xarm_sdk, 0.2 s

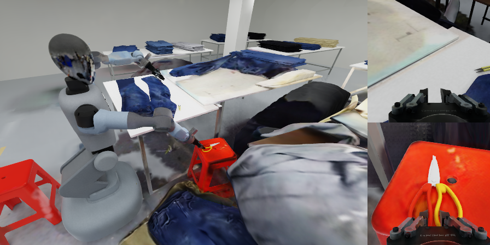R 718 -230 -269, 68 -5 -73, -6 -100 1, 20. L 648 341 169, 54 -53 -65, -70 -71 0, 23. Camera 59 -1002 635, 43 72 -55, 86 -52 0
right.set_servo_cartesian([718.2, -230.1, -268.6, 179.1, -43.3, -2.8])
right.set_gripper_position(165)
left.set_servo_cartesian([648.3, 341.4, 168.7, -179.9, -49.5, -44.5])
left.set_gripper_position(187)

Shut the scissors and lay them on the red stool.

right.set_servo_cartesian([722.6, -229.3, -267.6, 179.7, -43.8, -3.3])
right.set_gripper_position(328)
left.set_servo_cartesian([648.2, 341.4, 168.7, -179.9, -49.5, -44.5])
left.set_gripper_position(197)
